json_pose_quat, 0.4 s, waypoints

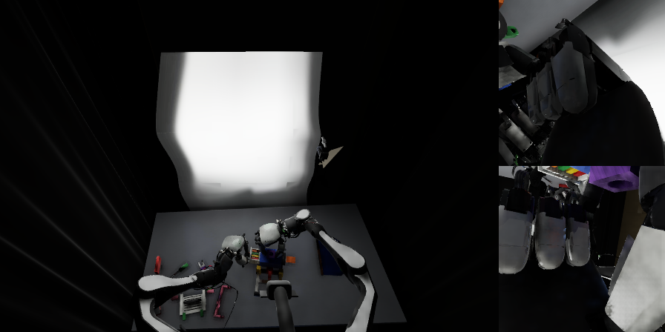R 427 -46 130, -62 8 -78, -14 -99 1, 33, tips 30 105 76, 33 45 81, 25 75 10, 40 75 -2, 55 74 -17. L 445 62 87, -3 -87 -49, 100 -6 3, 16, tips 35 -95 68, 35 -51 70, 16 -73 11, 31 -72 -4, 44 -72 -18. Camera -56 55 1193, 70 -2 -71, -4 -100 -2
{"right": {"position": [0.427, -0.046, 0.130], "rotation": [0.019, -0.942, 0.066, 0.328], "gripper": 0.033, "thumb": [0.030, 0.105, 0.076], "index": [0.033, 0.045, 0.081], "middle": [0.025, 0.075, 0.010], "ring": [0.040, 0.075, -0.002], "little": [0.055, 0.074, -0.017]}, "left": {"position": [0.445, 0.062, 0.087], "rotation": [0.357, 0.633, 0.587, -0.357], "gripper": 0.016, "thumb": [0.035, -0.095, 0.068], "index": [0.035, -0.051, 0.070], "middle": [0.016, -0.073, 0.011], "ring": [0.031, -0.072, -0.004], "little": [0.044, -0.072, -0.018]}}

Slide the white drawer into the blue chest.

{"right": {"position": [0.423, -0.040, 0.130], "rotation": [0.021, -0.941, 0.053, 0.335], "gripper": 0.000, "thumb": [0.030, 0.105, 0.075]}, "left": {"position": [0.441, 0.062, 0.087], "rotation": [0.353, 0.636, 0.576, -0.373], "gripper": 0.027, "thumb": [0.035, -0.096, 0.068]}}
